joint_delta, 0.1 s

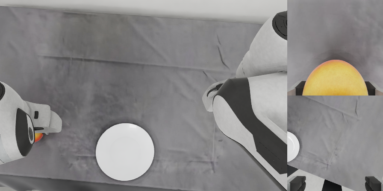R joints 8 -34 2 -160 1 125 39, 332 -190 290, 0 -1 -100, 27 -96 1, 78. L joints 21 15 -1 -161 4 176 60, 341 369 42, 0 0 -100, 2 -100 0, 67. Camera 60 38 951, 40 0 -92, -1 -100 0

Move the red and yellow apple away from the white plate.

R544548510495513550454500 L507507501495506510513496
